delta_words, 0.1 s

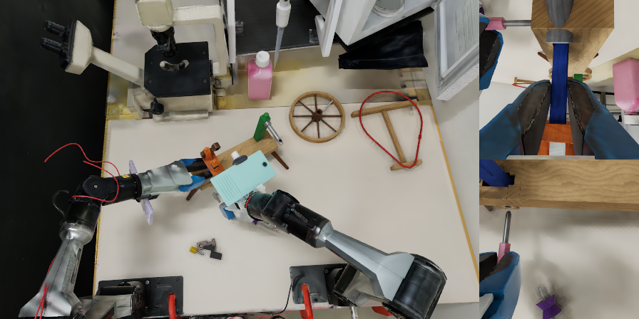R -43 898 177, -42 86 30, 81 20 56, 12. L -90 827 255, 69 64 34, -48 4 88, 16. Camera 984, -1 95 32, 100 1 0

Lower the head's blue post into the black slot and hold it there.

R left 2 up 1 away 2 tipaway 0 close 12 L right 0 close 16
